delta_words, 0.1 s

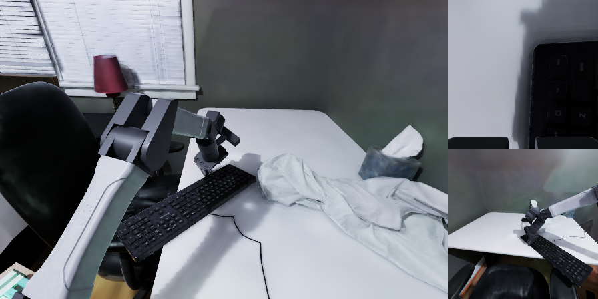R -55 493 650, 12 86 50, 72 27 -64, 0. Camera 507, 1 51 86, 100 -3 0

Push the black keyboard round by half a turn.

R right 34 down 1 near 47 tipnear 9 cw 8 tipleft 1
